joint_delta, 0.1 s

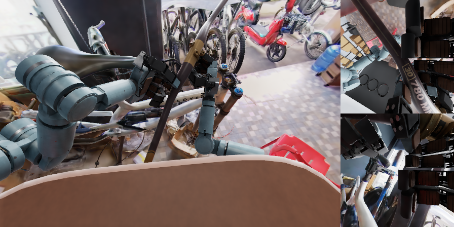R joints 123 -100 20 57 -91 -83 9, 471 -93 1349, 30 95 7, -95 30 -5, 0, tips -67 -89 87, -67 -94 99, -41 -93 88, -14 -81 61, 5 -92 53. L joints -137 -103 -51 109 -2 -98 86, 378 -59 1341, -47 -86 -21, 61 -14 -78, 28, tips -73 79 103, -76 124 112, -47 120 105, -12 82 60, 8 92 53. Torso joints 371. Base. Head -5 55. Camera 58 -7 1669, 56 -5 -83, -9 -100 0

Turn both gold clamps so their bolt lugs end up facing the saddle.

R503500498495495495500500i500500500m500500500r500500499l500500500 L507505506508504511495472t500501500i500501500m500500500r500500500l500500501 B500500500 E500500
